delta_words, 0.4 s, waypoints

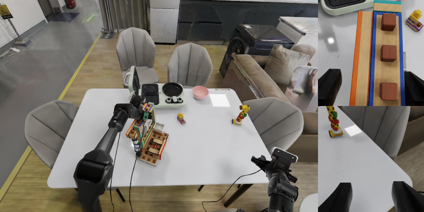R 502 648 291, 47 57 67, 83 -2 -56, 43. L -73 652 546, 27 79 54, 93 -9 -34, 63. Camera 875, 2 73 69, 100 -2 0

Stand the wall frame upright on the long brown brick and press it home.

R open 1 L right 4 up 3 near 2 tipaway 1 close 30
